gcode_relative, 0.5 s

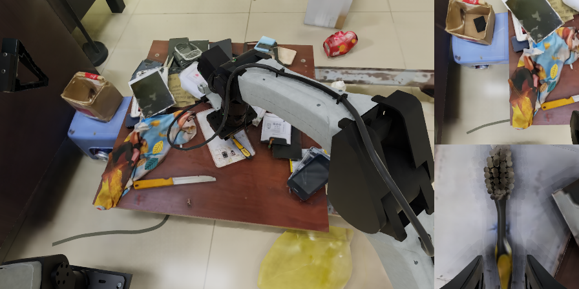R 392 42 23, 14 13 -98, 67 -75 0, 32. L 280 358 308, 46 1 -89, 1 -100 0, 98. Camera 57 -4 561, 47 12 -87, 13 -99 -6

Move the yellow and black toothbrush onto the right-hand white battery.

T1 G91 G1 X0.3 Y0.7 Z0.2 A0.0 B0.0 C0.0 S32.9
